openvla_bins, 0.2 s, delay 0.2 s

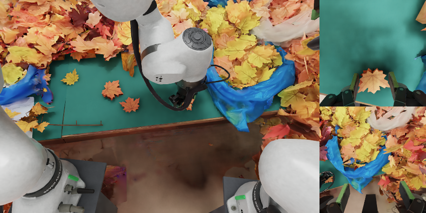R 388 -199 489, 4 5 100, 100 8 -4, 86. L 96 -20 818, 3 40 92, 82 -54 21, 54. Camera 703, 3 -52 -85

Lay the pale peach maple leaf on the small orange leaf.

128 128 128 128 128 128 255 128 128 128 128 128 128 209
